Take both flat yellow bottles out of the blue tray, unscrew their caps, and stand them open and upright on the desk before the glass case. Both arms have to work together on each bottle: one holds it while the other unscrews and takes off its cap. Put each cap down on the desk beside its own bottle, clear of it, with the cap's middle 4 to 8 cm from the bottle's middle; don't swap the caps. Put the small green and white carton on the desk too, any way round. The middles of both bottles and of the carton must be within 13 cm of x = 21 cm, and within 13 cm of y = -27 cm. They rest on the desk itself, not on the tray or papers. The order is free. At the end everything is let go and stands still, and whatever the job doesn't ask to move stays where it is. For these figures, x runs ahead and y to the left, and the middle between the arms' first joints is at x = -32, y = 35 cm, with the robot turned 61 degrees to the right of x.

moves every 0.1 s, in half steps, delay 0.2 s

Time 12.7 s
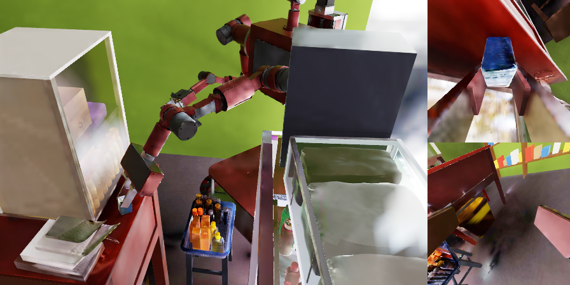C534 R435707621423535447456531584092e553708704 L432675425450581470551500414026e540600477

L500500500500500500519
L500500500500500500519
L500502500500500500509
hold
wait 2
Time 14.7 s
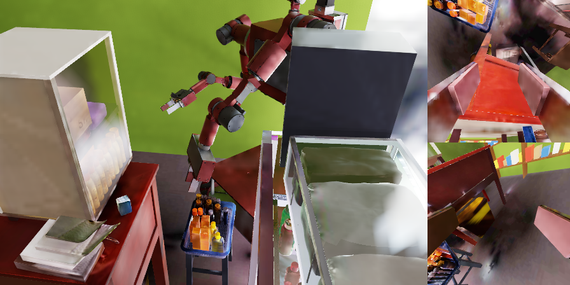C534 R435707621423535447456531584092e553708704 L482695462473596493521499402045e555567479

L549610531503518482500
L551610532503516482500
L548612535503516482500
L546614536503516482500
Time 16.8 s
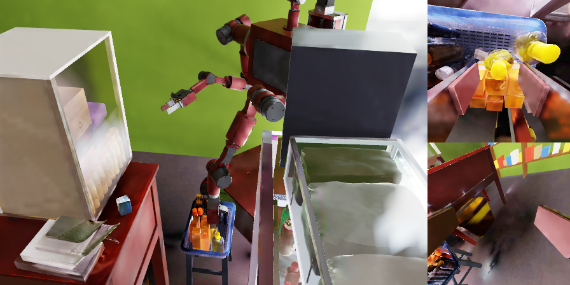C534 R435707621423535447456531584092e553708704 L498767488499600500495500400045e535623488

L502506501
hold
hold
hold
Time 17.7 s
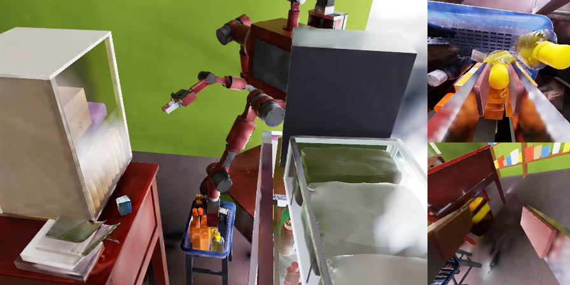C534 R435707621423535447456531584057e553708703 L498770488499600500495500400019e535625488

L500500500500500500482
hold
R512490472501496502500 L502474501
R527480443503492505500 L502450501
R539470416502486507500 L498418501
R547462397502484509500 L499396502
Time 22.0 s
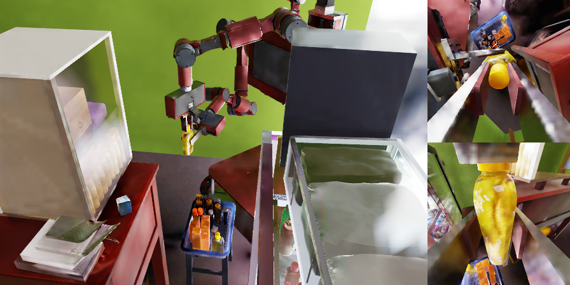C534 R473674504452522415413500550028e541704622 L474662506499600500440500420019e550566503

R500500500500500500473 L500500500500444500490
L500498500500420500490
L500498500500402500490
L500498500500398500490
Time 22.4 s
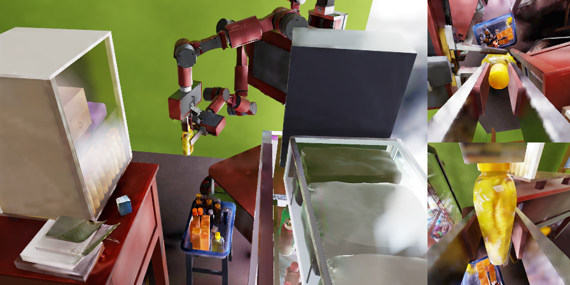C534 R473675504452523415413500550028e541704622 L474662506499600500477500403019e550566507

L500498500500398500490
L500498500500400500490
L499498502500400500490
L499498502500414500490
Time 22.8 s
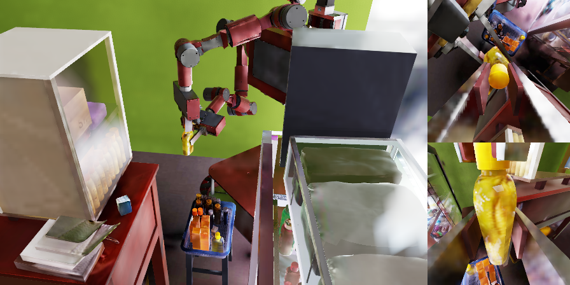C534 R473675504452523415413500550028e541704622 L475662506499600500555501416019e550567515

L500500500500428500490
L500492500500462500490
L500484500500494500490
L500474500
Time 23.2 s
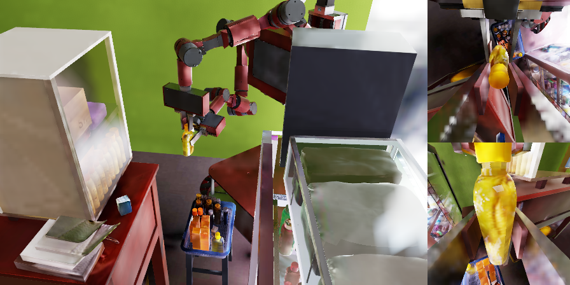C534 R473675504452523415413500549028e541704622 L475662506499600500589501455019e550568521

L500468500
L500470500
L500474500
L500486500
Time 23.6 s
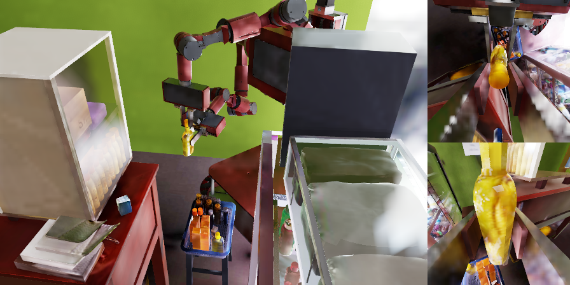C534 R473675504452523415413500549028e541704622 L475656506499600500589501455019e550567521

L500496500
hold
hold
L487502467494512507490
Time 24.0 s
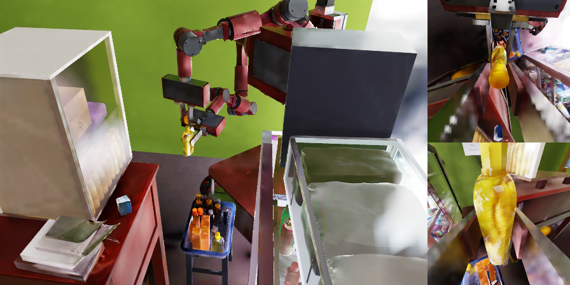C534 R473675504452523415413500549028e541704622 L475654506499600500589501455019e551565520

L475504435488526511490
L466506403484536518490
L455508383481544524490
L449510381481544524490
L449516383482542520490
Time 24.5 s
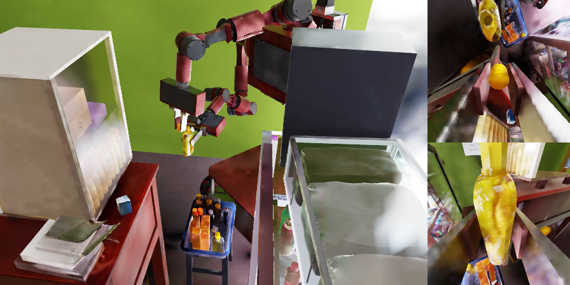C534 R473675504452523415413500549028e541704622 L467654487484598490573505432019e551564512

L441530389484536518490
L433542395487530517490
L430550403490526512490
L427556408491522510490
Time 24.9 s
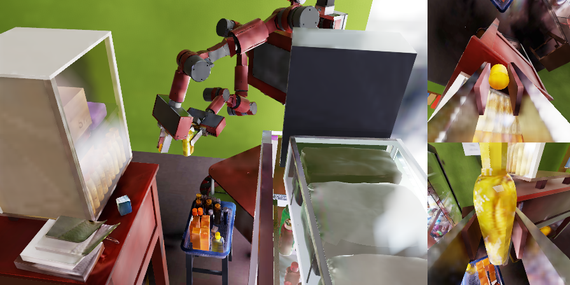C534 R473675504452523415413500549028e541704622 L453660462466593485549503413019e550569496

L437554421493518508490
L448548435493516508490
L463536454496512505490
L476526468499508504490
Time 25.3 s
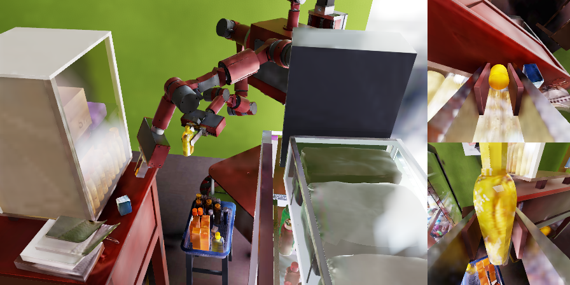C534 R473675504452523415413500549028e541704622 L438669445457589485534501406019e544586482

L488516484
L499506498
hold
hold
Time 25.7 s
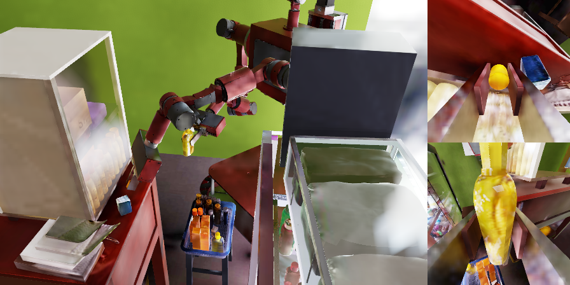C534 R473675504452523415413500549028e541704622 L435673440455588486531501405019e542595477

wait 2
L499526502
L501552504
L501542502
L499522502
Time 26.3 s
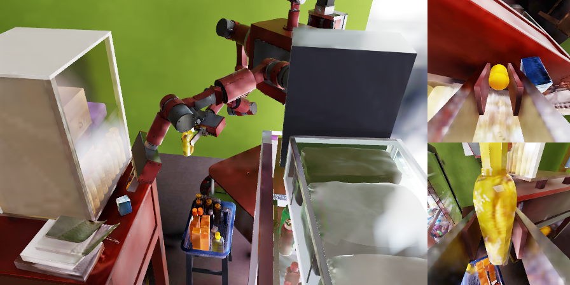C534 R473675504452523415413500549028e541704622 L435678440454588485531500405019e542596477

L500518500
L500516500
L502510501
hold
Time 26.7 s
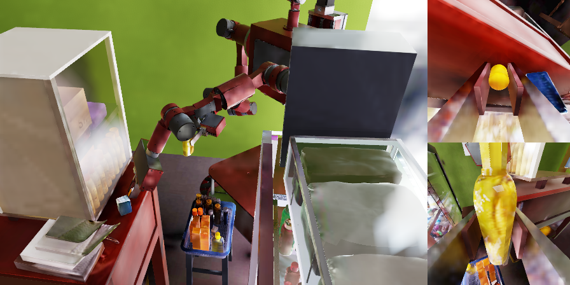C534 R473675504452523415413500549028e541704622 L435682440454588485531500405019e541598476

hold
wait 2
L500500500501500498516
L500502500501500498516
L501504502500500500506
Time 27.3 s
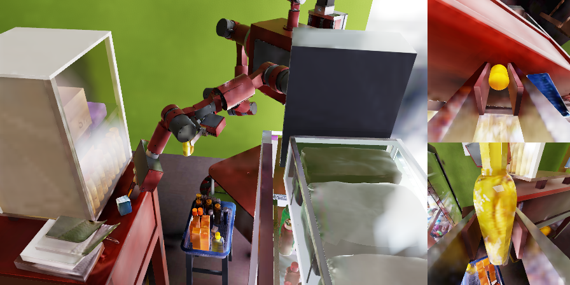C534 R473675504452523415413500549028e541704622 L435682441455588486531501405028e541598476

L500498500
hold
hold
hold
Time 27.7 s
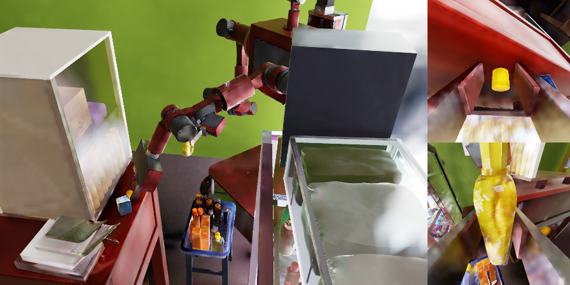C534 R473675504452523415413500549028e541704622 L435682441454588486531501405035e541598476

hold
hold
hold
hold
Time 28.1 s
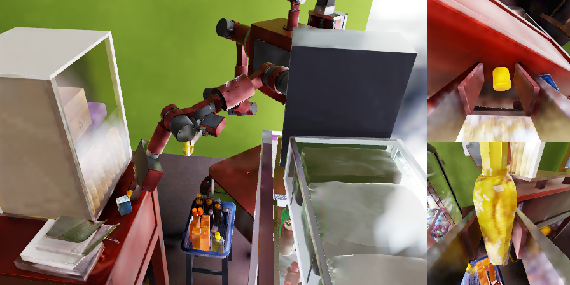C534 R473675504452523415413500549028e541704622 L435682441455588486531501405035e542598477

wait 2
L517470507500500500505
L536440513500500500505
L570456524502498494500
L601484533503494488500
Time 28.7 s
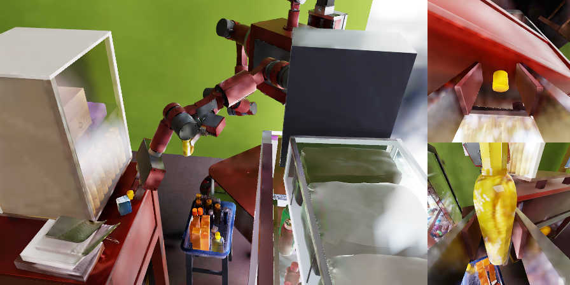C534 R473675504452523415413500549028e541704622 L439677443455588486531500405040e544589478

L614498537504494487500
L616504538504494487500
L612520539506492487500
L607532539506492485500
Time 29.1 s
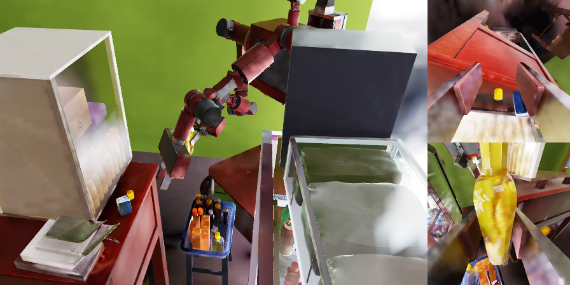C534 R473675504452523415413500549028e540704622 L464678450466593487535500406040e552570481

R484490477 L594560536506494485500
R468478453500504500490 L580584534506494485500
R454464428500508500490 L561602528506494485500
R447456412500508500490 L545612524506494485500
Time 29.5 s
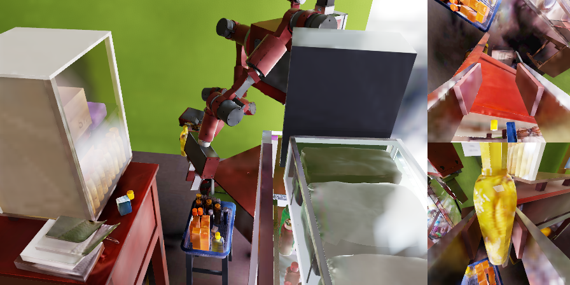C534 R469673499450523416414500551028e537700616 L485690458477597490541501409040e555565483

R444454407500508500490 L541618522506492485500
R443454409500508500490 L539620522506494485500
R445466411499506502490 L539620524508494486500
R442476414 L541622524508494488500
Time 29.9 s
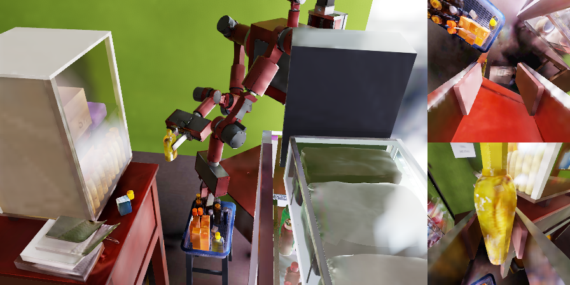C534 R456664480445524420418501557028e528688600 L494715463488599494545500411040e548578481

R442490419499504502490 L535622529505494489500
R441500423 L530622534505496489500
R451504434 L523606534505498491500
R457504446 L516590532504498495500
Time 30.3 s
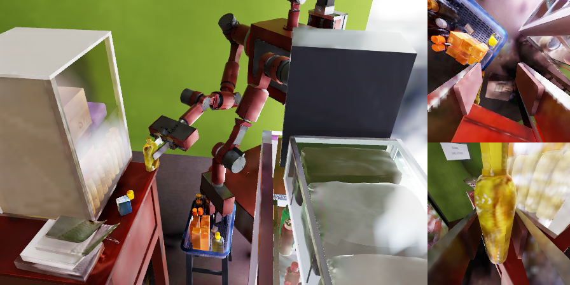C534 R444663462443523421419501559028e515673589 L501741469496600498549501413040e541596480

R469500462502502501490 L510564524
R479498473 L508542517501498498500
R489498486 L504520507
R497498497 L501506502
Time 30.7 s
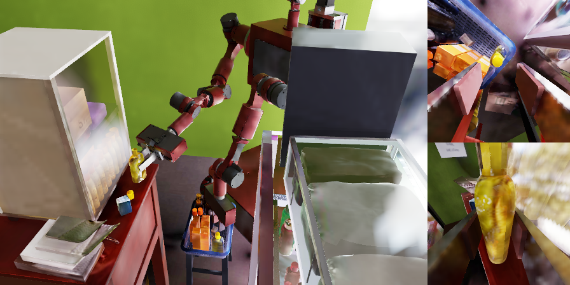C534 R437664453442524422420501560028e505663585 L503755474499600500550501414040e538609481

hold
hold
R506512502 L499526498
R510526501 L495554496
R506526500 L498552499
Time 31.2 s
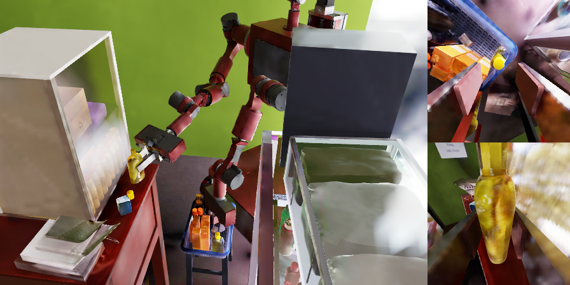C534 R437664452442523422420500560028e504661584 L503758474499600500550500414040e537613482

R502518501 L501540502
R500516500 L501534502
R500518500 L502532501
R500510500 L502518501
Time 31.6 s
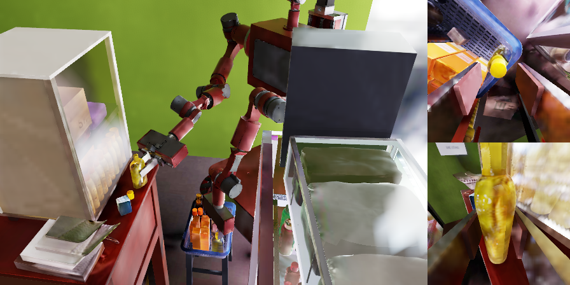C534 R438669452442523422420501560028e505663584 L502767474499600500551501414040e537622482

L502506501
hold
hold
hold
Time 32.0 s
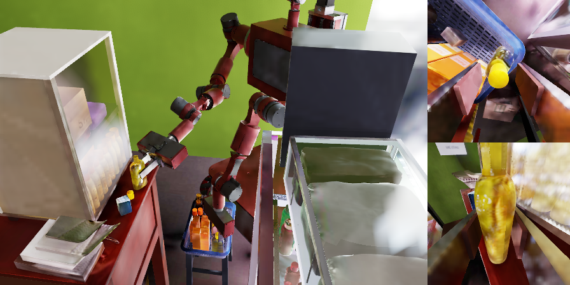C534 R438670452442523422420500560028e504663585 L502770474499600500551501414040e537625482

R500500500500500500527 L500500500500502500460
R500500500500500500527 L500500500500500500460
R500500500500500500515 L500500500500500500482
L500500500500500500482
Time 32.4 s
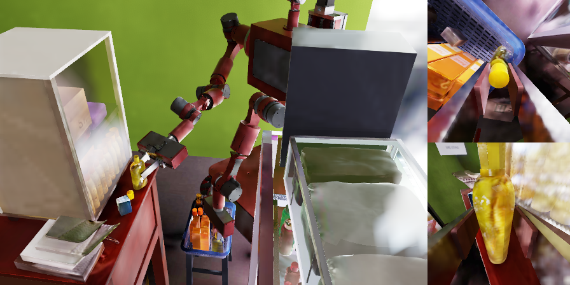C534 R438670452442523422420500560055e505664585 L502770474499600500550501414019e537625482

L500500500500500500482
hold
R520494525
R537486550
R546494570 L500476500
R547500580499498498500 L502450501
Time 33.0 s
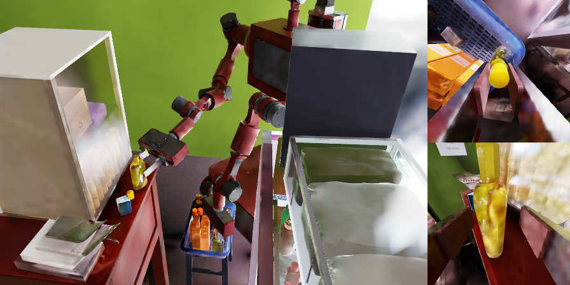C534 R441668458441523422420499560055e511670588 L502770474499600500550501414019e537622482

R546510593499494498500 L502422499500502500490
R545516605499494498500 L502402501
R549518604501494498500 L489388509500514500490
R554516601500494500500 L482382518500526500490
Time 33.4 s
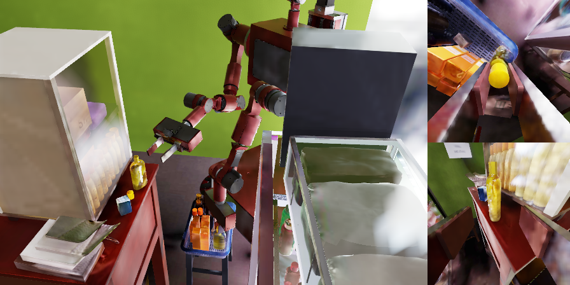C534 R452668477444522420418500557055e526686599 L504755474500600500550500413019e538610482

R561512599500494500500 L473382521499538502490
R566510596 L464384525499548502490
R569508591501496498500 L456392529500560500490
R572506588501494498500 L449398531498570499490
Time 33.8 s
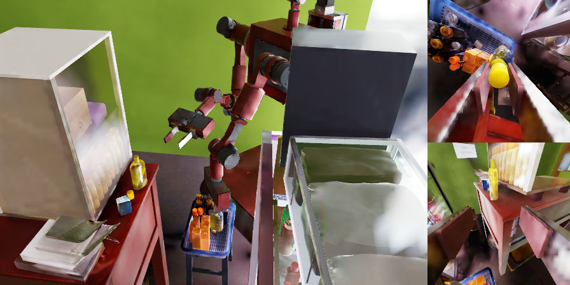C534 R465670499448522418416500554055e538699614 L499730479500600500523501403019e541591485

R563506577500494500500 L449402533499572502490
R554504566 L449404533499574502490
R539504547 L449406531500572500490
R527504531501498498500 L449406531500572500490
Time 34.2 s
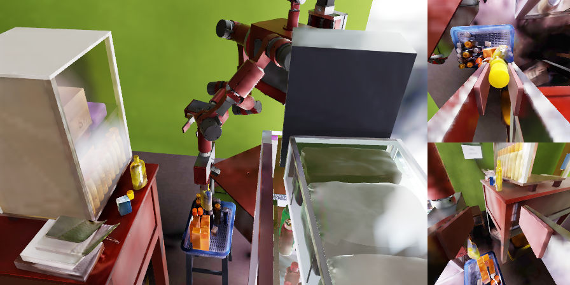C534 R479670516451522416414500551055e548704627 L488709487500600500467500406019e545581488

R514502515 L451404534500572500490
R503502503 L452402536500572500490
L465400542500570500490
L476396547500568500490
